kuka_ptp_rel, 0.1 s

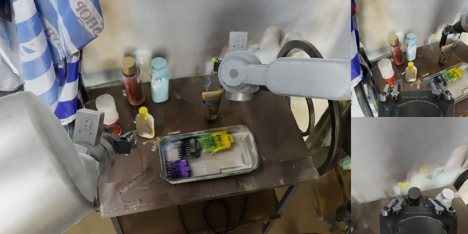R joints -152 -77 98 78 142 1 64, 701 -48 117, 68 -14 -72, -19 -98 0, 28. L joints 81 78 -7 -136 -144 -20 15, 445 250 229, 68 -24 -69, -34 -94 0, 48. Camera -10 184 957, 55 -6 -84, -11 -99 0

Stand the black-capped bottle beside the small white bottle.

R: PTP_REL {A1 -0.40, A2 0.21, A3 -0.13, A4 -0.27, A5 0.00, A6 0.73, A7 0.27}
R: GRIP(17.2)
